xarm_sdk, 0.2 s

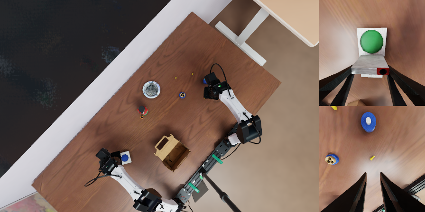R 289 -383 110, 3 -6 -100, -82 -57 1, 30. L 448 298 81, 5 12 -99, 83 -56 -2, 64. Camera 358 -5 1345, 10 -9 -99, -75 -66 -1
right.set_servo_cartesian([288.9, -382.7, 110.3, 179.3, -4.0, -54.9])
right.set_gripper_position(267)
left.set_servo_cartesian([447.9, 298.3, 81.3, -178.6, -7.2, 56.0])
left.set_gripper_position(573)

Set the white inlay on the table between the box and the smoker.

right.set_servo_cartesian([289.1, -382.8, 110.4, 179.3, -4.0, -54.9])
right.set_gripper_position(266)
left.set_servo_cartesian([446.0, 261.9, 109.4, -180.3, -9.1, 32.3])
left.set_gripper_position(472)
